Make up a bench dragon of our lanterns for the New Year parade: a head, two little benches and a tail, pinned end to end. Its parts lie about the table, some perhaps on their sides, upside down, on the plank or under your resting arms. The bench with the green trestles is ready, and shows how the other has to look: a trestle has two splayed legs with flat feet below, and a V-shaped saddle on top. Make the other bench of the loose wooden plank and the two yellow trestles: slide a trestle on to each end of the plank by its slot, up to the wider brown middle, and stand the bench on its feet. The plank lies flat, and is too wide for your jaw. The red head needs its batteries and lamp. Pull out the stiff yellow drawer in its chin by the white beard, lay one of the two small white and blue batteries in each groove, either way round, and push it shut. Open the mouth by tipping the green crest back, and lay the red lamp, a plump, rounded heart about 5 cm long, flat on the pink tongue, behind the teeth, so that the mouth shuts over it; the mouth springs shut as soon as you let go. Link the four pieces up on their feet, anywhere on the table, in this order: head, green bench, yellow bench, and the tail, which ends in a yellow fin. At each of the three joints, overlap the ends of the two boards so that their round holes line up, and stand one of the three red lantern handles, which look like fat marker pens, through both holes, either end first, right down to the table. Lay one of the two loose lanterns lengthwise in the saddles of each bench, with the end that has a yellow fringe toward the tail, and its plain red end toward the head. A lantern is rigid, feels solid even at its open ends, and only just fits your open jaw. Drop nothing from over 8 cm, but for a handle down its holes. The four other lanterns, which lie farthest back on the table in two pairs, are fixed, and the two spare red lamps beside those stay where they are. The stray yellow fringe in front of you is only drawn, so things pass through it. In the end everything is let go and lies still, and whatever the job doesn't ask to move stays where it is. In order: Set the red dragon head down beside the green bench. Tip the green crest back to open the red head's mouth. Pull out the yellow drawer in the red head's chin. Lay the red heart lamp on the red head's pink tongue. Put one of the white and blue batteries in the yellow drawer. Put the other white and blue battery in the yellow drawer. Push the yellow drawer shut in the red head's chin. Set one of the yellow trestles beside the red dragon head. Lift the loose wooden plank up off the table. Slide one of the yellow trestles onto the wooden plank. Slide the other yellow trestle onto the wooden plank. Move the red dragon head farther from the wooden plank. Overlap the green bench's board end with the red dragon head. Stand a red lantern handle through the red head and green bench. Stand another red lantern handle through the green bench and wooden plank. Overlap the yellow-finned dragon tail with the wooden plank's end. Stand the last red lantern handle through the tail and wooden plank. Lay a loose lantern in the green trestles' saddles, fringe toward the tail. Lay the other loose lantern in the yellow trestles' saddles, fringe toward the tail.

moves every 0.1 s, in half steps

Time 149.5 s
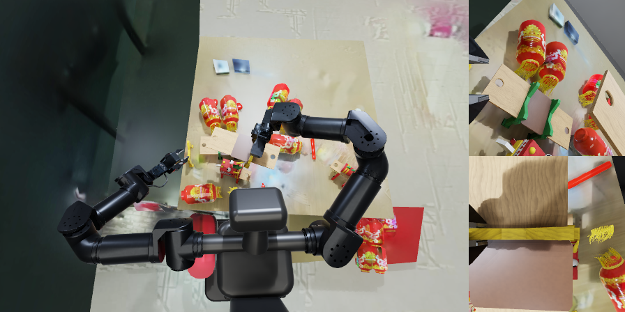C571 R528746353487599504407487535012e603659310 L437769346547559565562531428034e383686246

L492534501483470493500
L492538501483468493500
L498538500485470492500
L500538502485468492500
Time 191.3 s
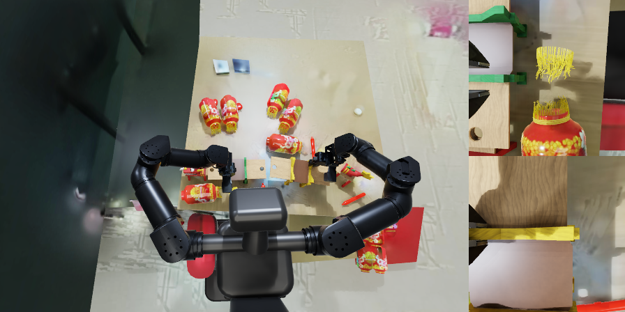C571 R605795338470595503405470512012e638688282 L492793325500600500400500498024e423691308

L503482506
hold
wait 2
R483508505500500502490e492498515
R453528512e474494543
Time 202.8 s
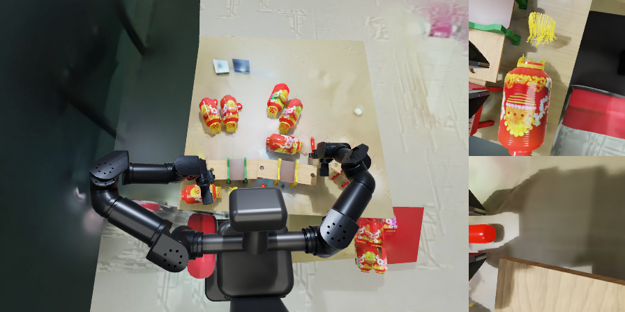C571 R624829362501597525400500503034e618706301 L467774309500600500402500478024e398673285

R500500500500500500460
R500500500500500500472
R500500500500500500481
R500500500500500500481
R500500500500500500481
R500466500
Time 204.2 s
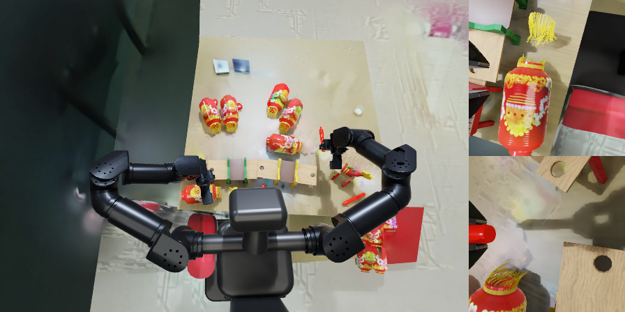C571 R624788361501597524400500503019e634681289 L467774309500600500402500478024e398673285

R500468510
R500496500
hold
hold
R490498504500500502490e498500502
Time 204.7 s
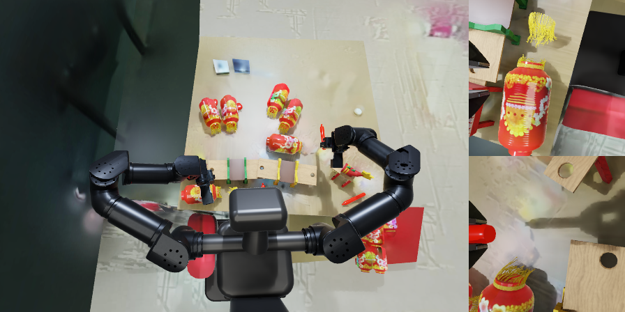C571 R624786362500597525400500503019e634680289 L467774309500600500402500478024e398673285

R457498521505500507490e492504511
R408498545511500517490e483510523
R357498557512500526490e473518535
R315496562511504533490e465528544
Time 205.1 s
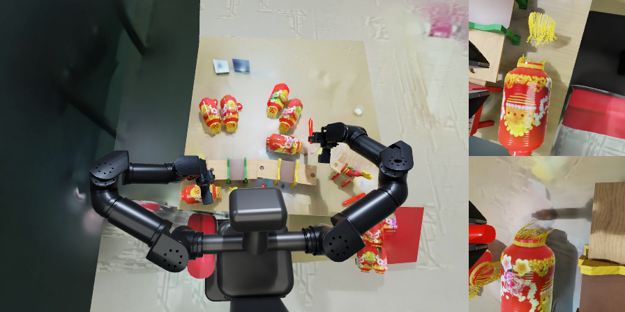C571 R602784373487594533401485505019e630682293 L467774309500600500402500478024e398673285

R280494557511508541490e455538550
R250490546508510549490e447548551
R237488526501516555490e439562550
R230484507491522558490e432574545
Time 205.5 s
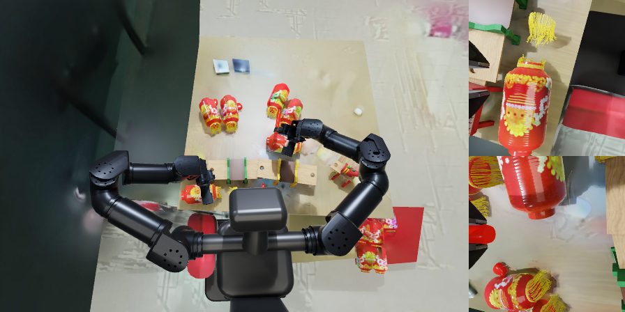C571 R552780383460582541415450516019e619692303 L467774309500600500402500478024e398673285

R236482483479528560490e427584538
R249480461467532562490e423590526
R270482442457536562490e421596515
R296486425444536557490e421598500
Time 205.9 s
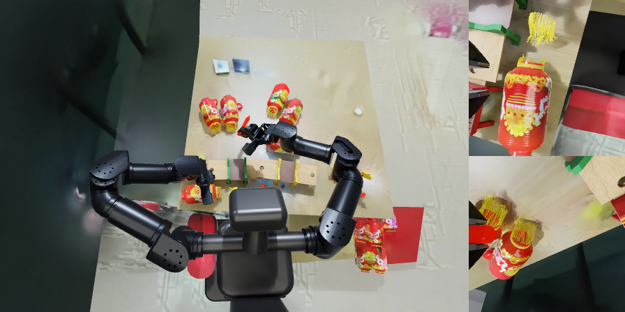C571 R504774377437569536452429551019e604709308 L467774309500600500402500478024e398673285

R321490409435534551490e421598488
R346490401430532546490e424594478
R365488392427526540490e428588469
R387486390426520534490e434578464
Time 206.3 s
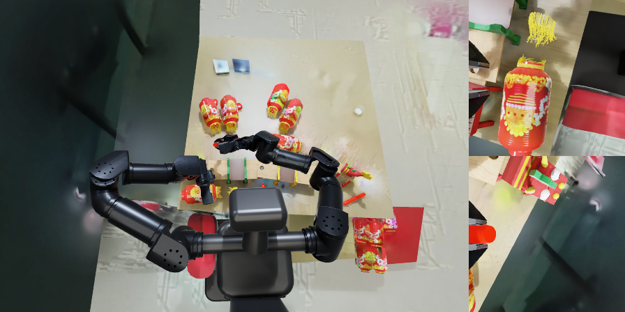C571 R477772360425563522484451585019e591725305 L467774309500600500402500478024e398673285

R408480395432514531490e441566461
R429478408439510526490e451556461
R447480423449506520490e460544466
R462482441464502514490e469532472
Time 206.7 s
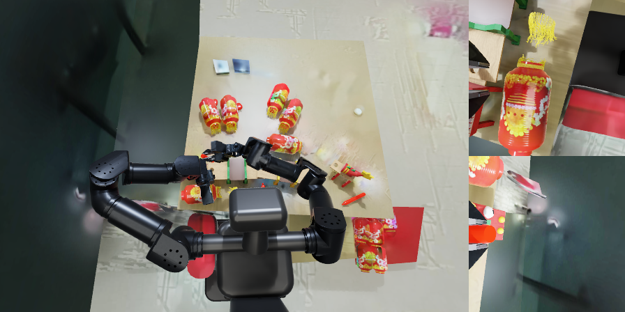C571 R462768341415553502497491600019e581736298 L467774309500600500402500478024e398673285

R478488465479502507490e483518482
R490494485491502506490e493508493
R497498496
hold
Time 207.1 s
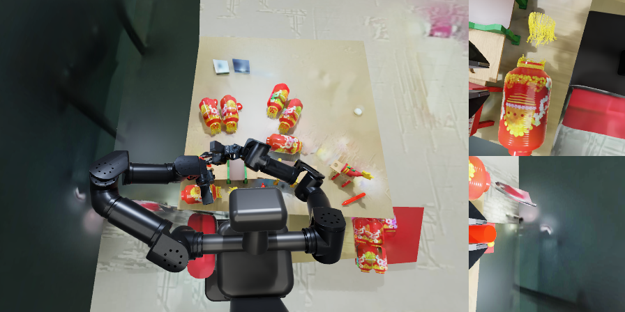C571 R459766337413550498497500600019e579738296 L467774309500600500402500478024e398673285

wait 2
R500504502
R500506500
R500508500
R500508500
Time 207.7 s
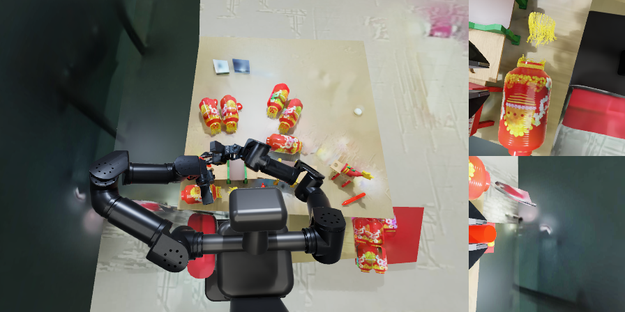C571 R459766337413549498498500600019e579738295 L467774309500600500402500478024e398673285

R500508500e506490509
R500508500e506488511
R503508504
R502506502
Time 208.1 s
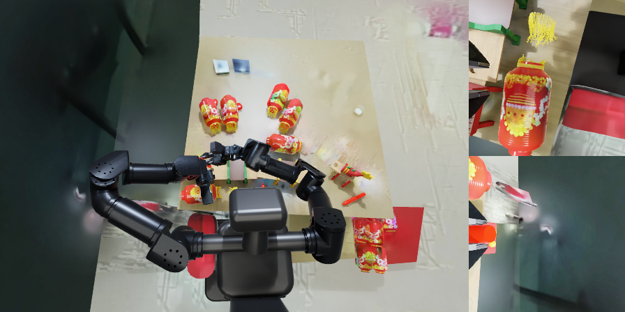C571 R459768337413549498498501600019e580737296 L467774309500600500402500478024e398673285

R500506500
R500508502
R500508502
R500508500e504492510
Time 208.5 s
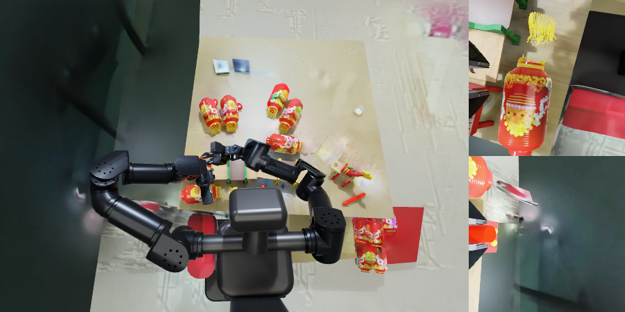C571 R459769337413549498498500600019e580737296 L467774309500600500402500478024e398673285

R500508498e506490509
R503508504
R500506502
R500506500
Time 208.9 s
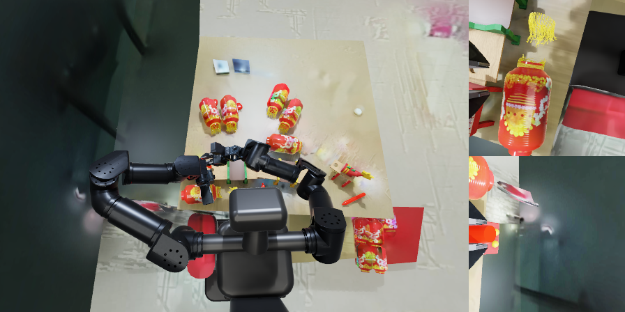C571 R459770337413549498498501600019e580736297 L467774309500600500402500478024e398673285

R500506500
R500508502
R500508500
R500508498
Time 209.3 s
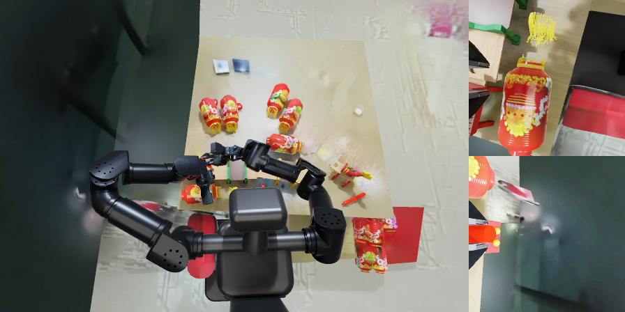C571 R459771337413549498498500600019e581736297 L467774309500600500402500478024e398673285

R500510498e503492508
R500510500e504490510
R503508504
R500504502
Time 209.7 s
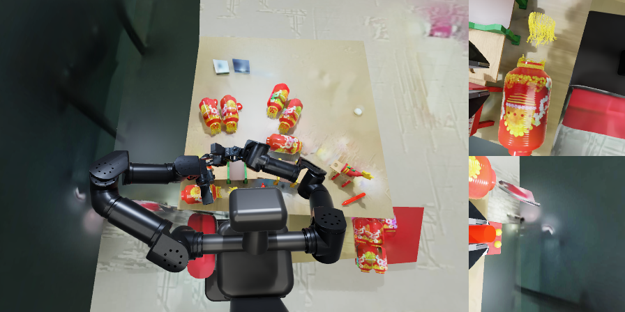C571 R459773337413549498498501600019e581736298 L467774309500600500402500478024e398673285

R500506502
R500508502
R500508500
R500508498
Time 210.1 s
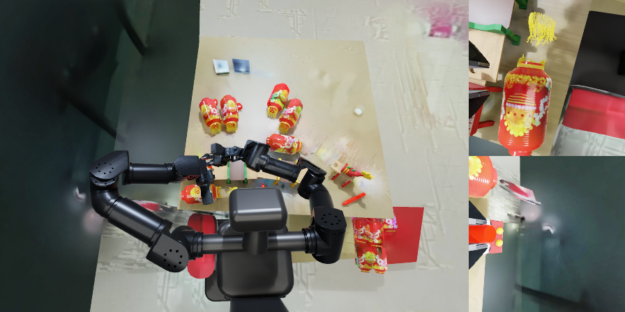C571 R459774337413549498498500600019e581736298 L467774309500600500402500478024e398673285

R500508498
R500508498e503492508
R500508498e503492508
R503508504
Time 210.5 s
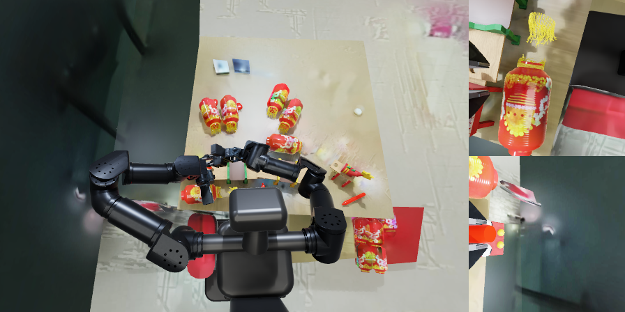C571 R459775337413549498498501600019e581735299 L467774309500600500402500478024e398673285

R500506502
R500506502
R500506500
R500508500
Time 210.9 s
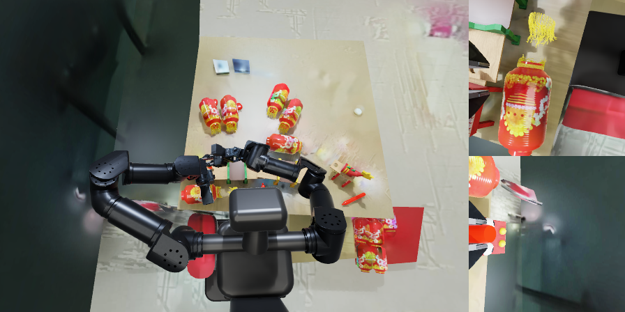C571 R459776337413549498498501600019e581735299 L467774309500600500402500478024e398673285

R500508500
R500508498
R497508496
R497508496e501492506
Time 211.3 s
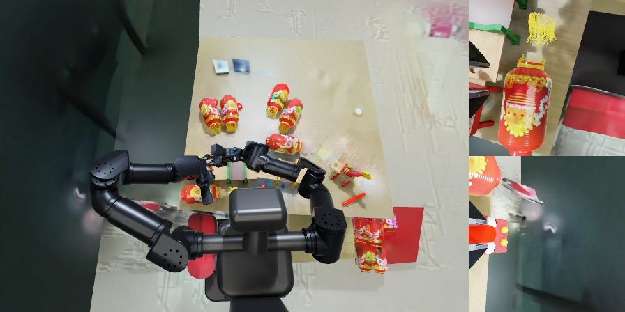C571 R459777337413549498498501600019e581735298 L467774309500600500402500478024e398673285

R499508496e501492508
R502506500
R500506502
R500506502
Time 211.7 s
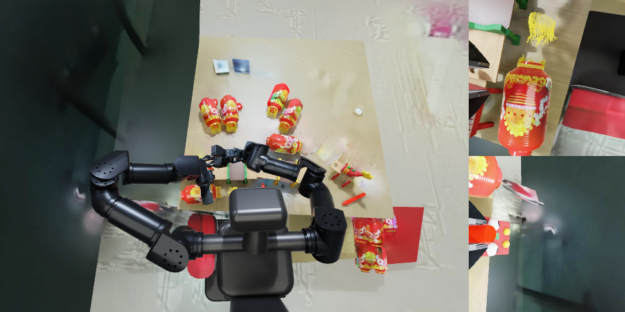C571 R460778337413549498498501600019e581735299 L467774309500600500402500478024e398673285

R500506502
R500506500
R498506498
R498506498
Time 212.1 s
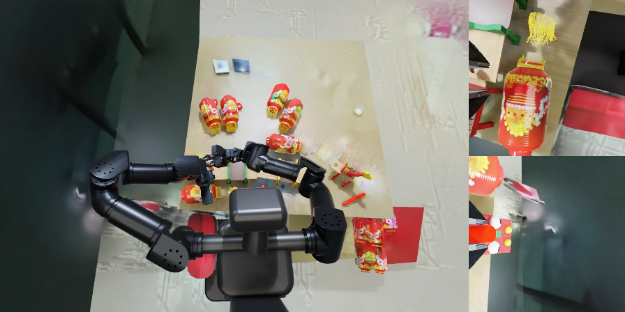C571 R460779337413550498498500600019e581735299 L467774309500600500402500478024e398673285

R497508496
R499508496
R499506496
R499508496e499494506
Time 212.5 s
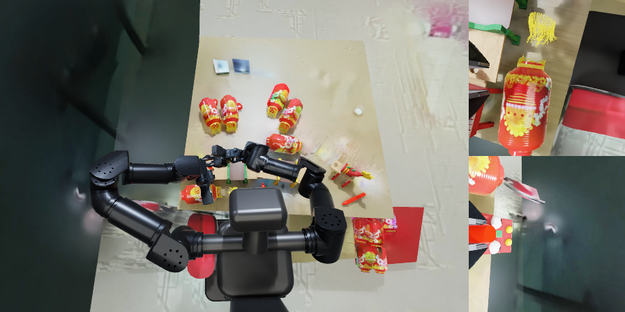C571 R460780338413549498498500600019e581735299 L467774309500600500402500478024e398673285

R499510496e499492506
R500508500
R500506502
R500506500
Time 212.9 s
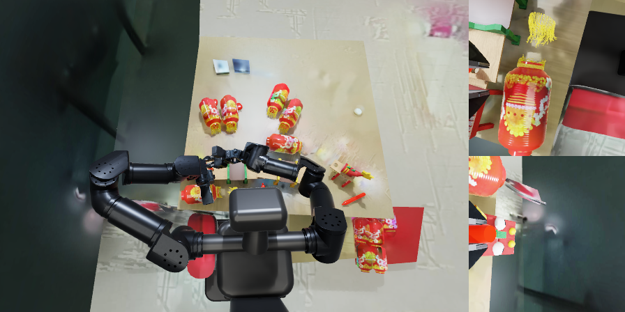C571 R460782337413549498498501600019e581734299 L467774309500600500402500478024e398673285

hold
R498504498
R498506498
R497504496
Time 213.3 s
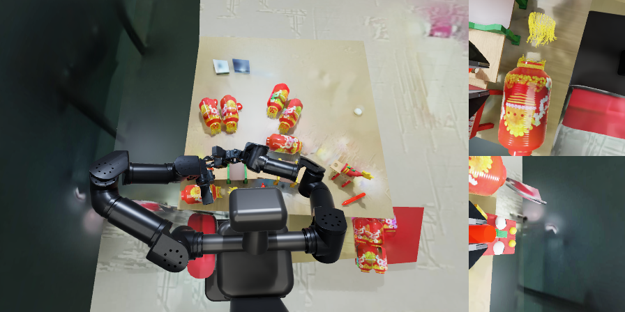C571 R460782337413549498498500600019e581734299 L467774309500600500402500478024e398673285

R496504499
R496506501
R496506501
R496504499
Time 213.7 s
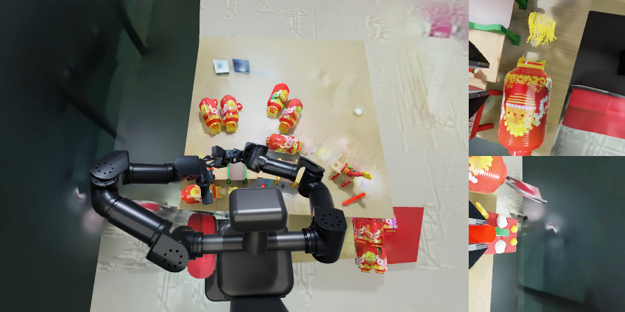C571 R459783338413550498498500600019e580734299 L467774309500600500402500478024e398673285

R497502494e499494506
R497502492500498502490e503496504
R501504496503498504490
R502504500
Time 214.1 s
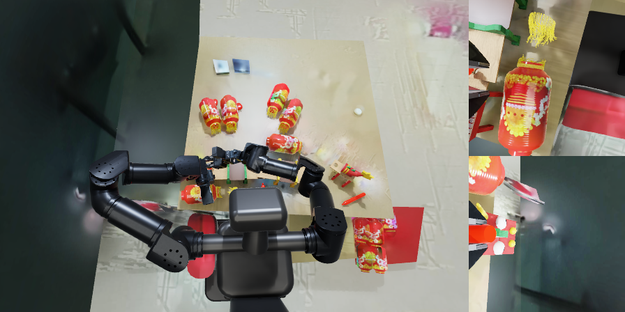C571 R459783337412548498497500600019e580734300 L467774309500600500402500478024e398673285

R504506501498500502490
R506506501
R506506501
R506508501
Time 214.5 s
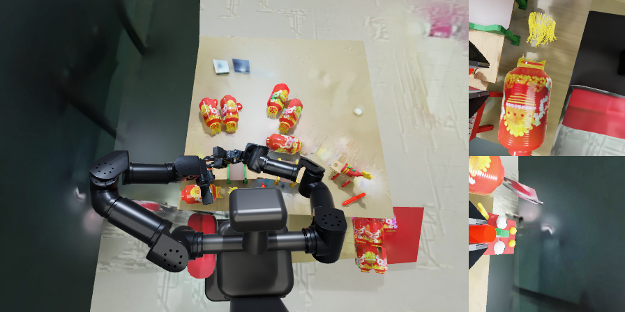C571 R459783337412547498497500600019e581734299 L467774309500600500402500478024e398673285

R506508499
R506508499
R506506497
R506504497
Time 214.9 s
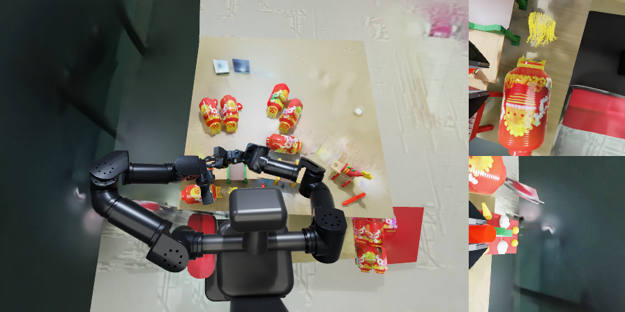C571 R460784337412547498498500600019e581735299 L467774309500600500402500478024e398673285

R503506495
R501508496
R499508496
R500508498
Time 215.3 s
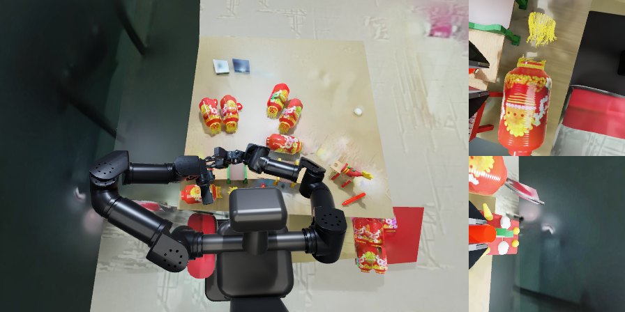C571 R460784337411546498498500600019e581735299 L467774309500600500402500478024e398673285

R500508500e497492507
R498508502e497492509
R499504504
R500502500502500502490
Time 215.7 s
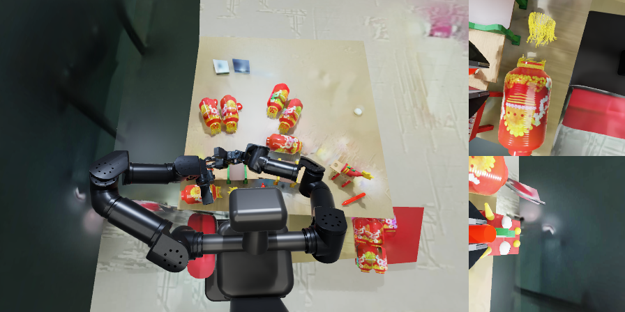C571 R460785337411546498498500600019e581734300 L467774309500600500402500478024e398673285

R502504498
R503504495501500504490
R501504496
R504506497
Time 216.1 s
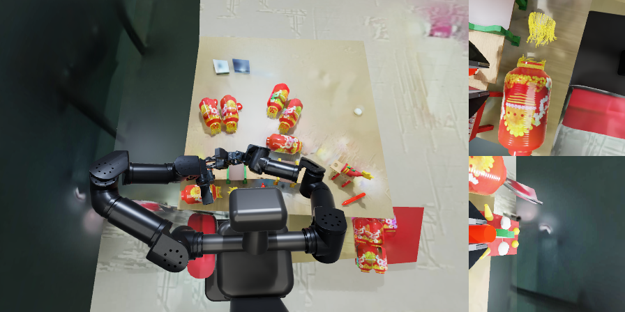C571 R460785337410544498498500600019e582735299 L467774309500600500402500478024e398673285

R504504501498498502490
R507504503499498504490
R507506503
R505506503500502502490
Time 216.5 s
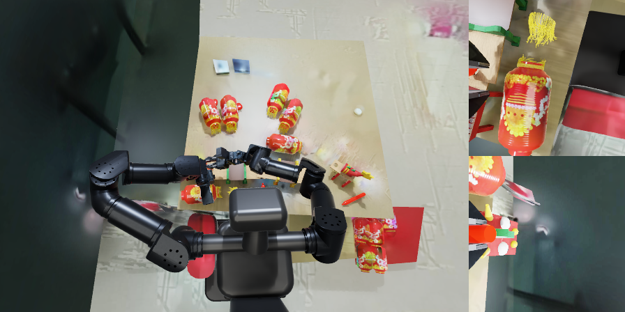C571 R461785337409542497497500600019e582735298 L467774309500600500402500478024e398673285

R506506501500502502490
R508508501501500504490
R508508501
R508508501498502502490
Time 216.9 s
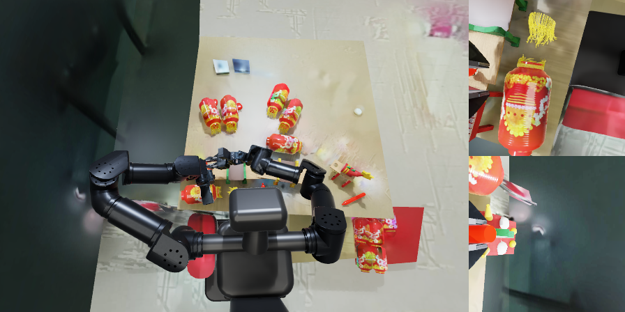C571 R461785337408539497497500600019e583736297 L467774309500600500402500478024e398673285

R510508498498502502490
R510508498499500504490
R510508498
R510510498500500502490e506498501
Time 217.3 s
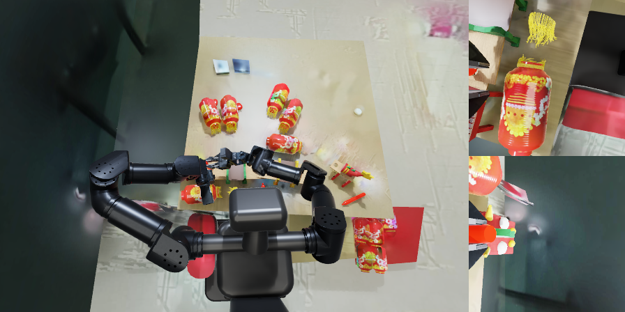C571 R462785337407536497497500600019e583737296 L467774309500600500402500478024e398673285

R508510499
R508510499500500502490
R510510500
R510512500498500502490
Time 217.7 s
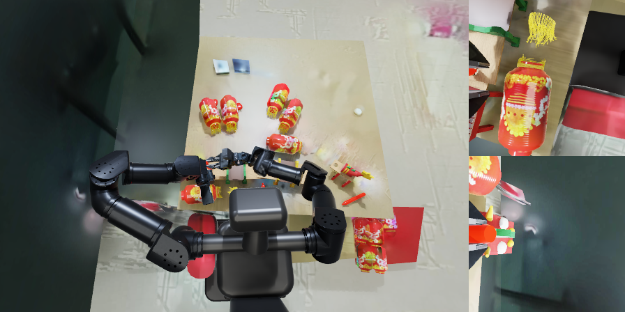C571 R463785337406533497497499600019e584737296 L467774309500600500402500478024e398673285

R510512500
R510512500498502502490
R510514500498502502490
R510514498498500502490
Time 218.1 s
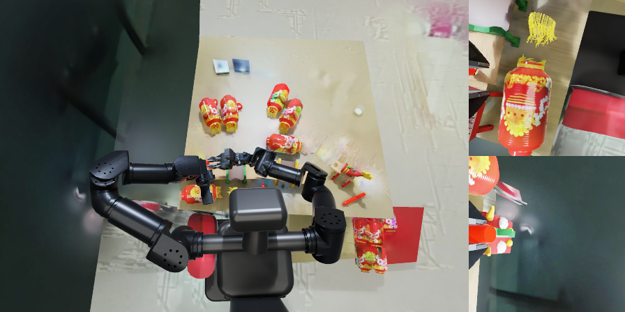C571 R465785337404529497497500600019e584738295 L467774309500600500402500478024e398673285

R508514499
R504514499
R504514499
R504512497
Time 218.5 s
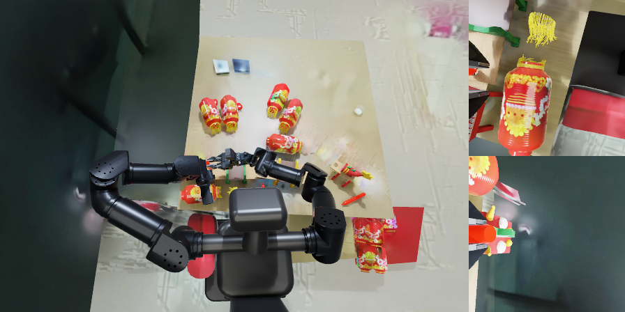C571 R465785337404529497497500600019e584738295 L467774309500600500402500478024e398673285

R504512497
R504514497
R504514497
R504514497
R504504499
R502492500
R502484500
R500476502502500502490
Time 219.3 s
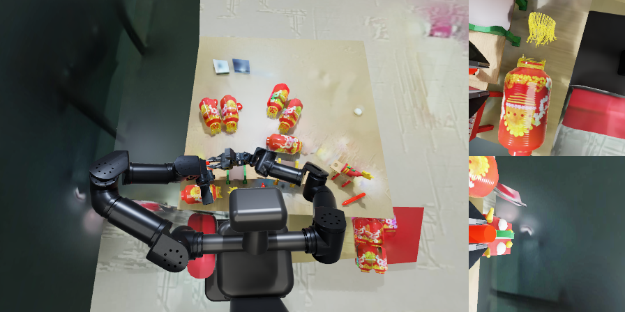C571 R465783337405530497497501600019e586737295 L467774309500600500402500478024e398673285

R496476503502500500490
R492478503501500494490
R490482504501500492490
R490488502503498491490
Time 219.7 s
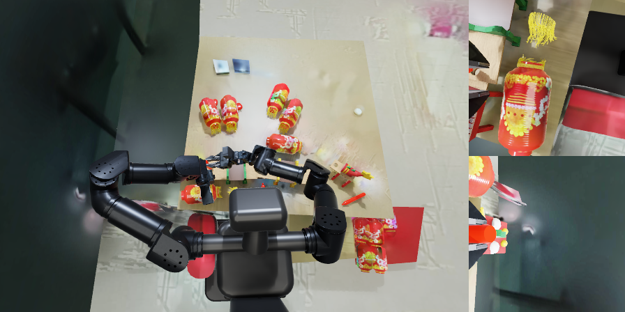C571 R464780337406533497497501600019e586735297 L467774309500600500402500478024e398673285

R492496501503498491490
R490496500501500492490
R490496500501500492490
R491494497501498494490
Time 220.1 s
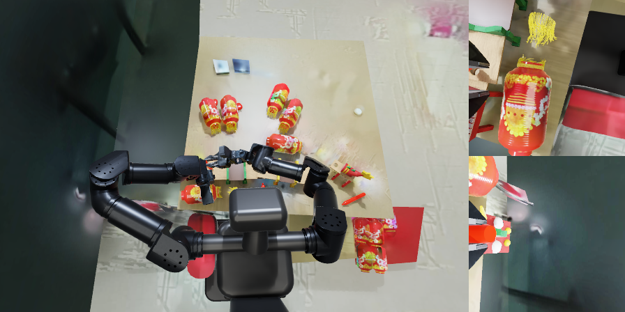C571 R463780337408539498498500600019e586734299 L467774309500600500402500478024e398673285

R494494499501500496490
R494496499501500494490
R491498497501498494490
R490496500501498494490
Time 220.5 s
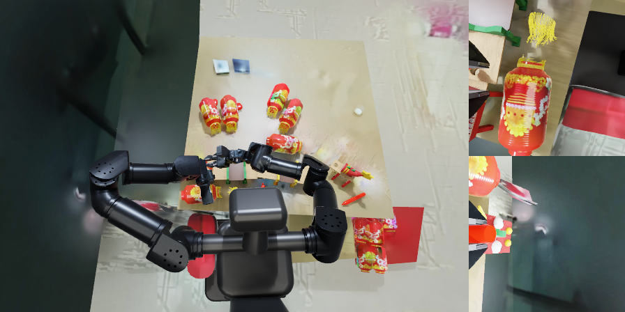C571 R462779337410543497497500600019e585732301 L467774309500600500402500478024e398673285

R492498499501500494490
R492494499501500494490
R491496497501498494490
R491496497501498494490
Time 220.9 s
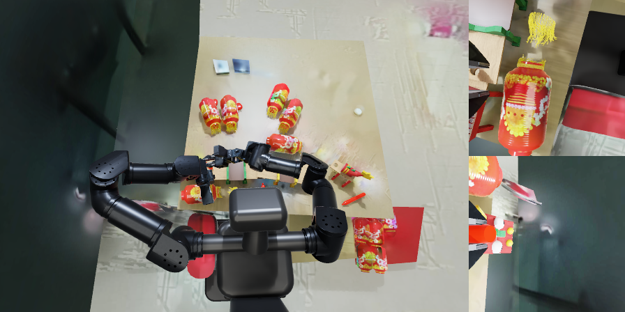C571 R461779337412547498497500600019e583731302 L467774309500600500402500478024e398673285

R492496499501500494490
R494496499
R496496499
hold
